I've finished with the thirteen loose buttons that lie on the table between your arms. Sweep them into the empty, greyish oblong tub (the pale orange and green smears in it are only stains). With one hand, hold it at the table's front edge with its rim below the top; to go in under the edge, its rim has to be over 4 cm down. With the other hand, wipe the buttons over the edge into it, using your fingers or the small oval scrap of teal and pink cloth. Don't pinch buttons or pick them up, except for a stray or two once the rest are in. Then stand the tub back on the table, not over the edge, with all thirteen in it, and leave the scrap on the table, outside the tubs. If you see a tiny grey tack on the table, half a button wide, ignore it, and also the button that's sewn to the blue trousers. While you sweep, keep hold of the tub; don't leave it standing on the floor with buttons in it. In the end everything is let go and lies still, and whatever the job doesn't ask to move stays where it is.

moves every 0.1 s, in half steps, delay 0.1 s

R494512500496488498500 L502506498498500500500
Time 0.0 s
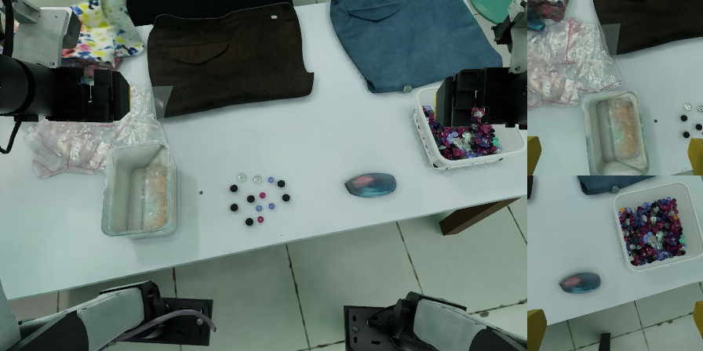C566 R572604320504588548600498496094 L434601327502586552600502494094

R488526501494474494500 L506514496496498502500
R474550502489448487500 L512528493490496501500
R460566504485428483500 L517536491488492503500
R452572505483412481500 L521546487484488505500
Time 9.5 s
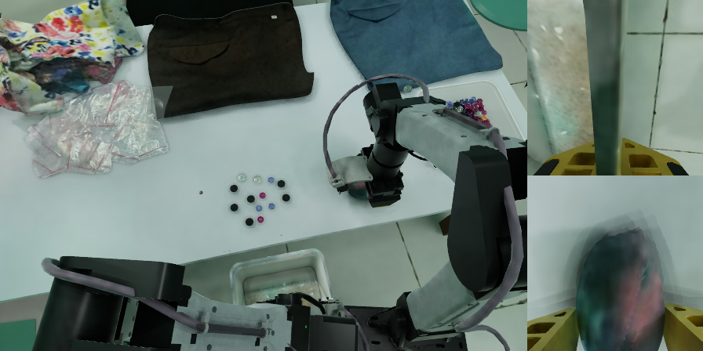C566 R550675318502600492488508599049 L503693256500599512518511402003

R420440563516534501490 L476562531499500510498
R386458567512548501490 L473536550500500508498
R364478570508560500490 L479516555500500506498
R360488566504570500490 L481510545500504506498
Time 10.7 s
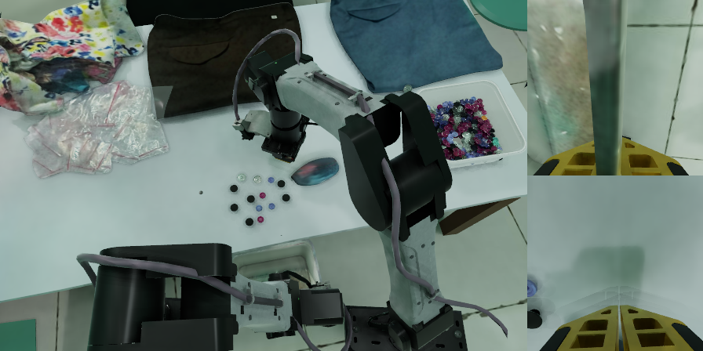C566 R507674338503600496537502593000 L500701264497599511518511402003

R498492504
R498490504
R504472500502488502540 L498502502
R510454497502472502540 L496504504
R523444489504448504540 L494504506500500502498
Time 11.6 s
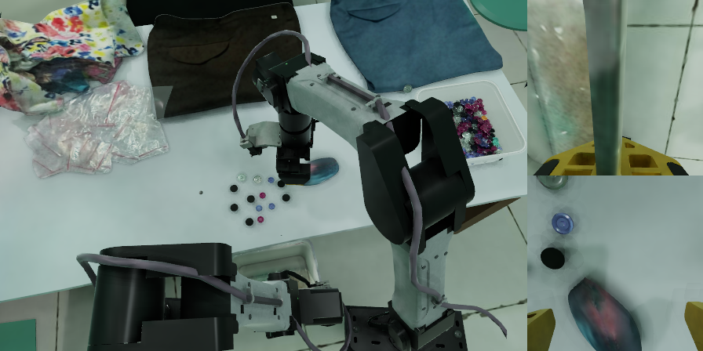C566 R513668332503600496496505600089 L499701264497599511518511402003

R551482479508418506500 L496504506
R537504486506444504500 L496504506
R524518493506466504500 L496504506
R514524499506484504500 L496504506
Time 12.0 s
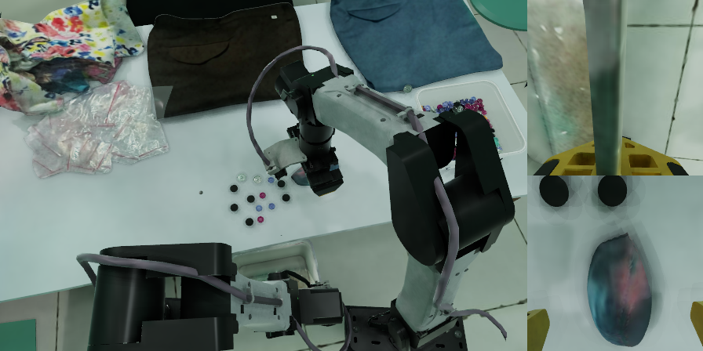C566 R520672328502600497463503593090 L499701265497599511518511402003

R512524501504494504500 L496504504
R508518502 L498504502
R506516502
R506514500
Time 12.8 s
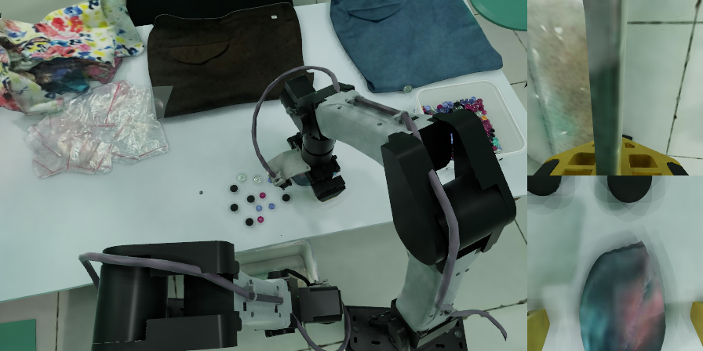C566 R520677329501600500460500592090 L499701265496599511518511402003

R508510496
R508510494
R508510496
R508510496
R508510496
R508508496
R508510496
R508510496
R508508496
R508510496
R508508496498502500460
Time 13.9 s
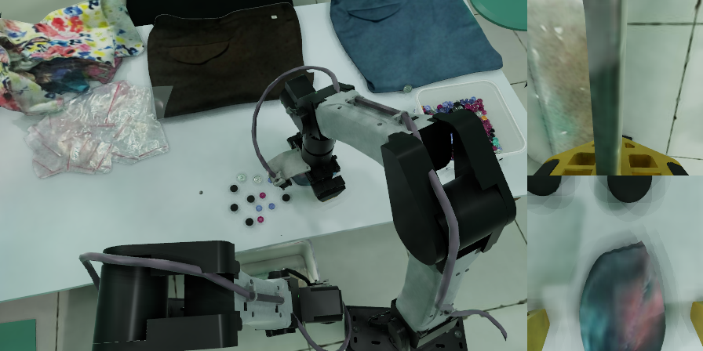C566 R520677329501600500460500592090 L499701265497599511518511402003

R508508496498502500460
R508508496498502500460
R506508496498504500460
R508506496498504500460
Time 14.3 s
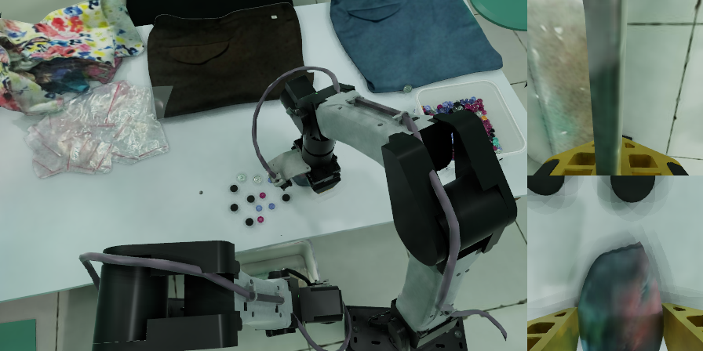C566 R520677328501600500460500592049 L499701265497599511518511402003

R508506498498504500460
R506504498498504500460
R506504498
R506474496
R508444496
R498430508500516502490
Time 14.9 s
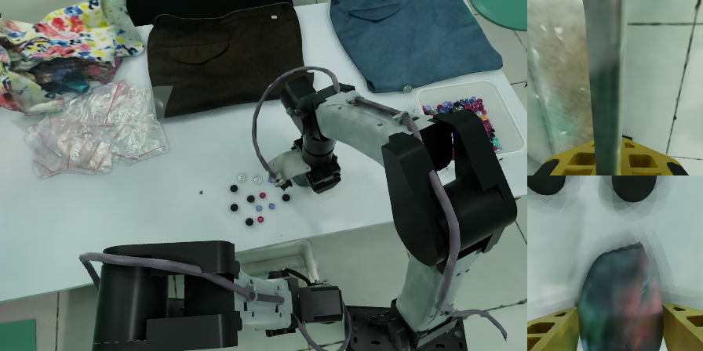C566 R522676326503600496460505592049 L499701265497599511518511402003

R482422533510528505490
R461432556516554507490
R453452557512576505490
R445470555508592504490
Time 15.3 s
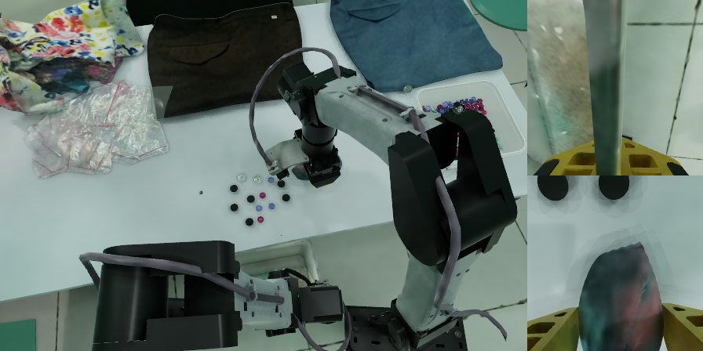C566 R517668332502600499482501598049 L499701265497599511518511402003

R443488549504602502490
R443490547502606502490
R441486551504608502490
R451494545506592504490
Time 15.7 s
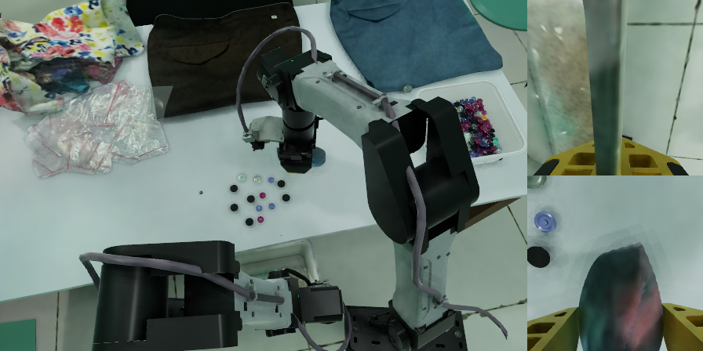C566 R509669338502600498529501596049 L499701265497599511518511402003

R462506536506578504490
R477512525504552504490
R483512519504532504490
R485500517506518504490
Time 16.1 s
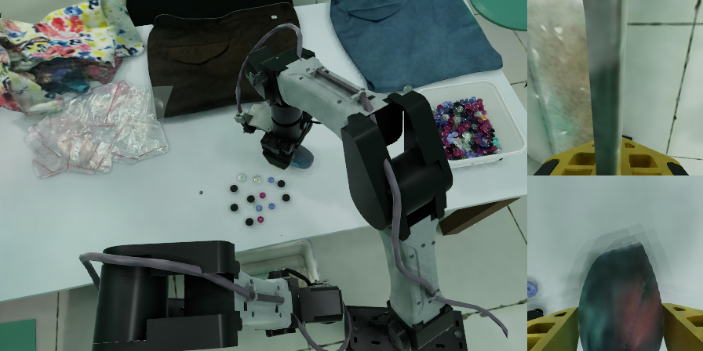C566 R507672340503600497550501586049 L499701265497599511518511402003

R487494513504512504490
R489492511504508502490
R489492511504506502490
R489492511504506504490
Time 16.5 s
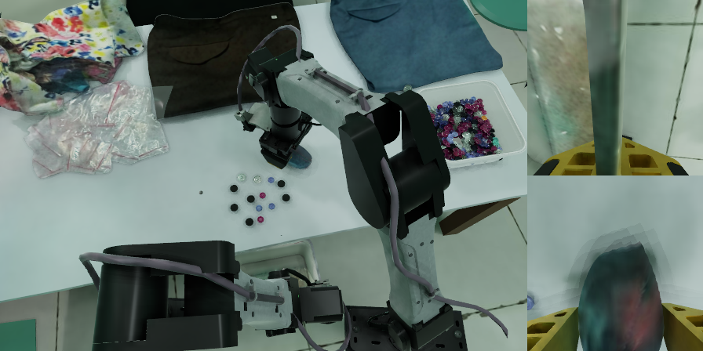C566 R506673340502600498553501585049 L499701265497599511518511402003

R489490511504506504490
R489490511504504504490
R491490512504504502490
R491490512504504502490
R491492512504504504490
R489490511504504504490
R489490511504504504490
R491490510504504502490
R491490510
R491490512502504502490
R491490510502504504490
R489490511504504504490
R491488512504504504490
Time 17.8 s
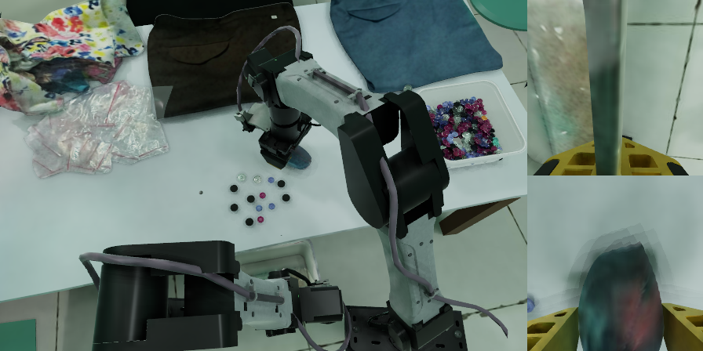C566 R506673340502600498553501585049 L499701265497599511518511402003

R491488512504504504490
R491488512504504504490
R491488512504504504490
R491488512504504504490
R491488512504504504490
R491488512504504502490
R491490510
R494494506
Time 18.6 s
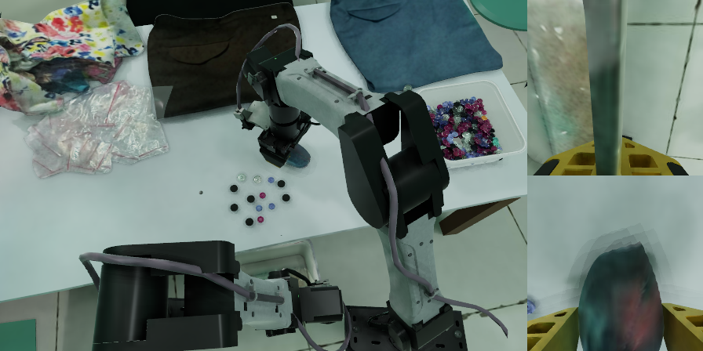C566 R505672342501600499554500584049 L499701265497599511518511402003

R496498502
R498498502
R496514504500492502490
R496530506500484500490
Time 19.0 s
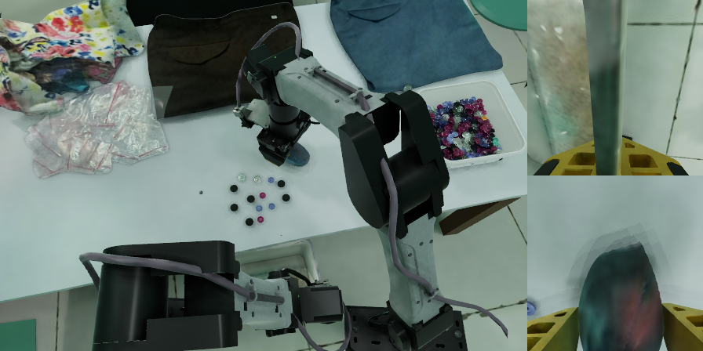C566 R505672342501600500554500584049 L499701265497599511518511402003

R494534494498484500490
R496534474496486498490
R490524433496486498490
R486516399494484498490
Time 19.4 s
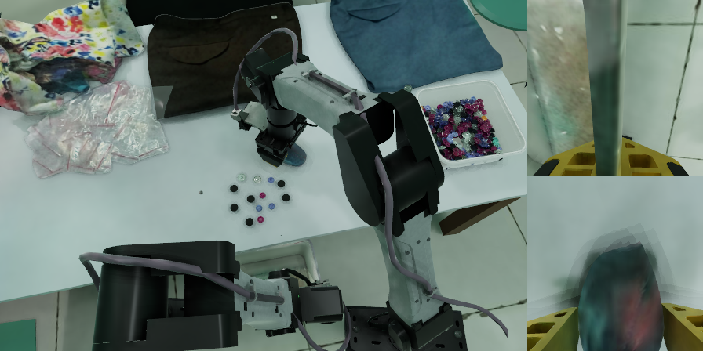C566 R503677342501600502550498587049 L499701265497599511518511402003

R483504377494484500490
R482504371494486500490
R487504373494490500490
R491504373494494500490
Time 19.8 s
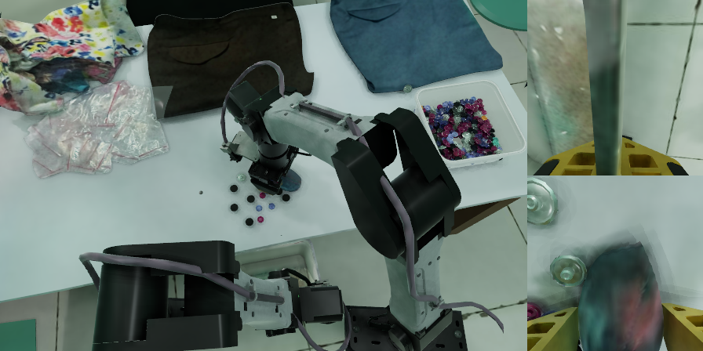C566 R499677324501600502540497592049 L499701265497599511518511402003

R495504381494496500490
R499504390494498500490
R502504402
R505504408496500500490
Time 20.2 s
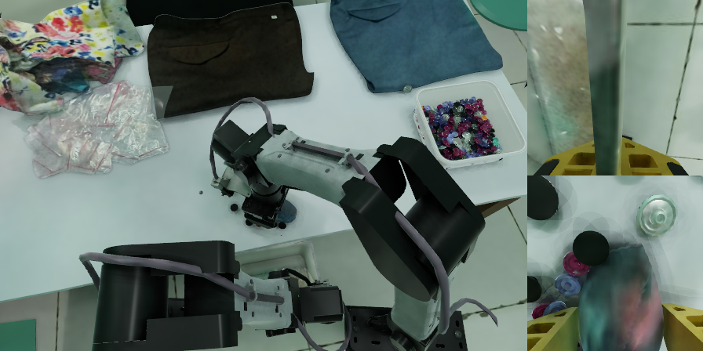C566 R496677307501600502536498593049 L499701265497599511518511402003

R507504414
R507502416
R507502418
R509502422496502500490
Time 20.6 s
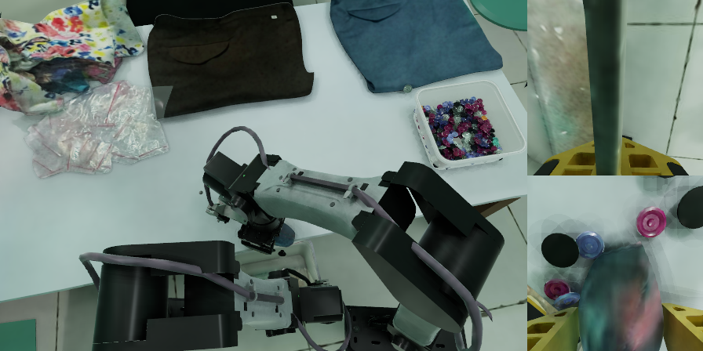C566 R495677295501600502535498594049 L499701265497599511518511402003

R504468458496478500490
R500434492496454500490
R467432556500434502490
R423444612505422512490
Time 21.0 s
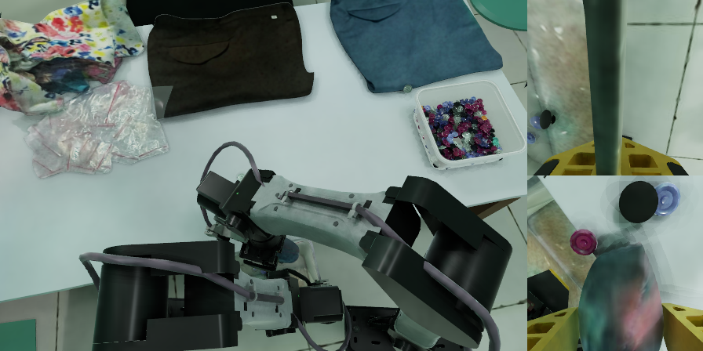C566 R494671291504600499519501598049 L499701265497599511518511402003

R418474637504416508490
R436502632498412498490
R434504632498408498490
R428498636500406500490
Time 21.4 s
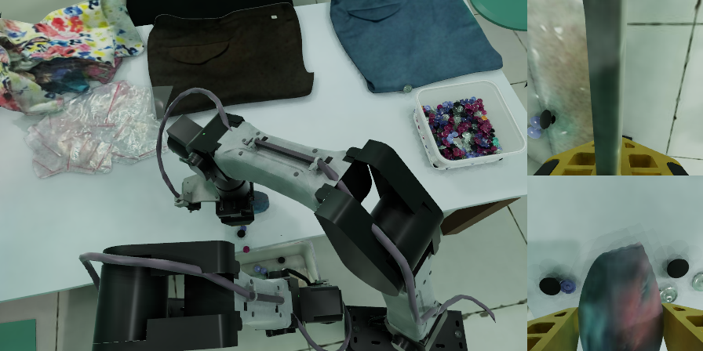C566 R479668315502600500482500598049 L499701265497599511518511402003

R430508630502406502490
R435524624502406502490
R465524578500432500490
R490518539500456500490
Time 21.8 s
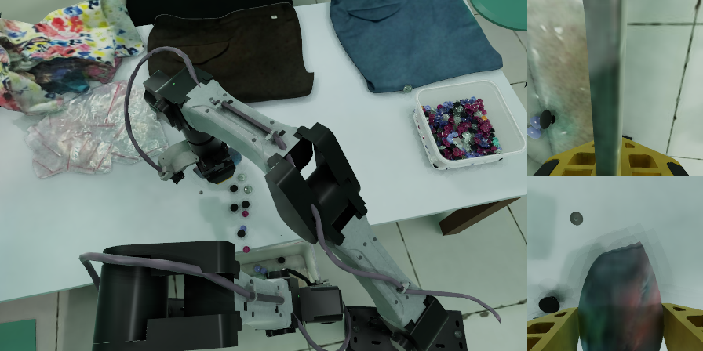C566 R466672335501600501442500581049 L499701265497599511518511402003

R505500510498476500490
R504490506500486502490
R508494504498492500490
R508498502
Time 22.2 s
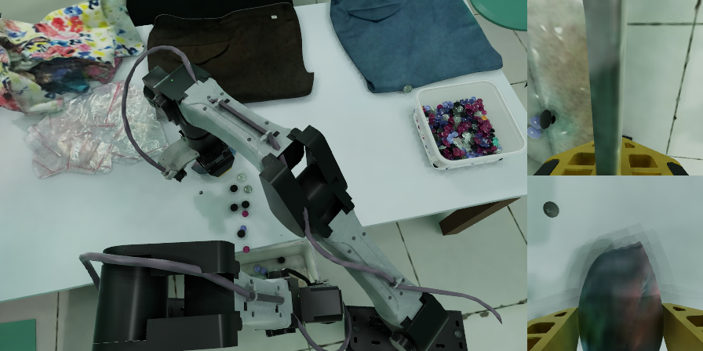C566 R466672336501600501436500577049 L499701265497599511518511402003

R508498504
R508502502
R510504503
R510504501
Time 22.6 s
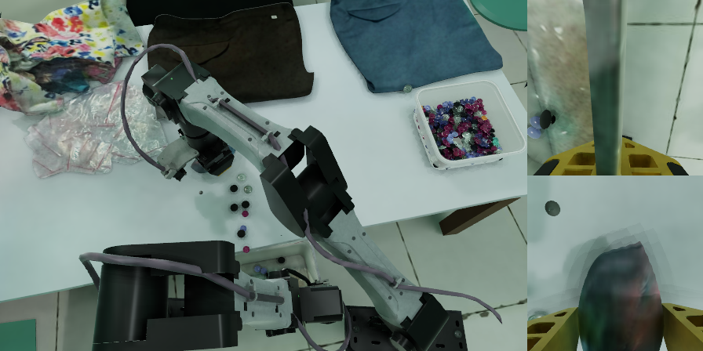C566 R466671336500600502436499576049 L499701265497599511518511402003

R510504503
R510504503
R510504503
R510506503
R510506503
R510506501
R510506501
R510506501
R510504501
R510506501
R510506501
R510506501
R510506501
R510506501
R510506501
R508522498496514500490
R506536496496530500490
R519542485496532498490
R529532478496528498490
R553504451496530498490
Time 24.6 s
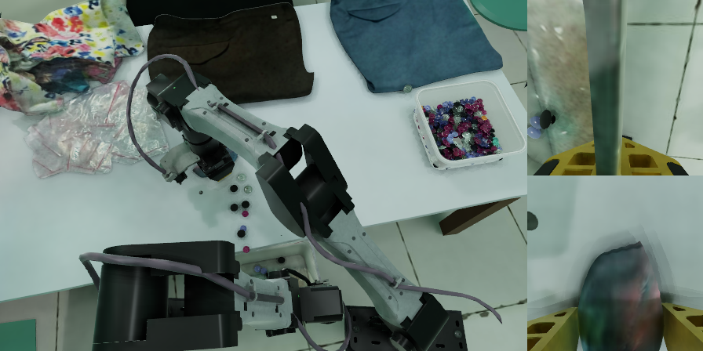C566 R466677336499600502444498583049 L499701265497599511518511402003

R576506426494536496490
R590506407492540494490
R588506403492544496490
R582506399494546496490
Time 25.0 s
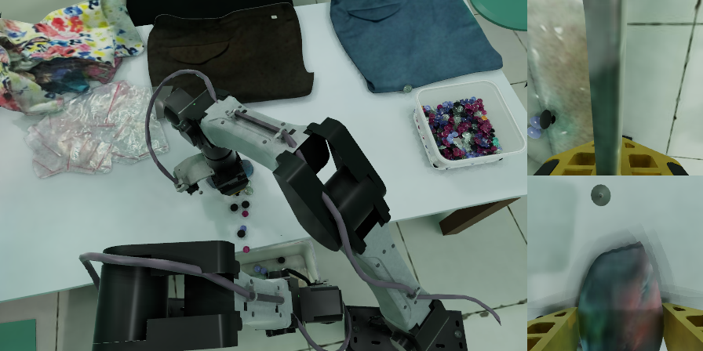C566 R477677325499600502460498591049 L499701265497599511518511402003

R577506392494546496490
R565506392494546496490
R556504397494546498490
R548504407496544498490
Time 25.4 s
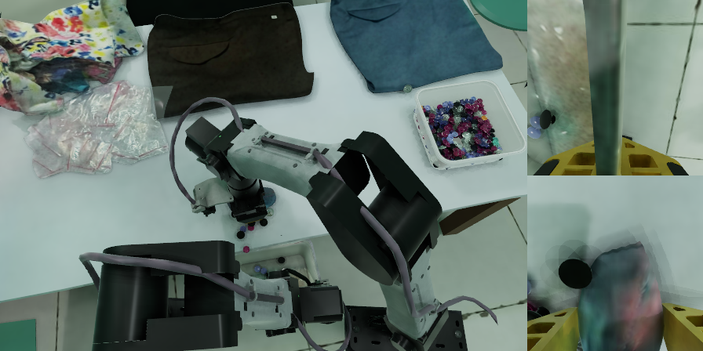C566 R487677310500600502480499598049 L499701265497599511518511402003

R541504414496542498490
R535504416496540498490
R533502418496542500490
R531502420498536500490
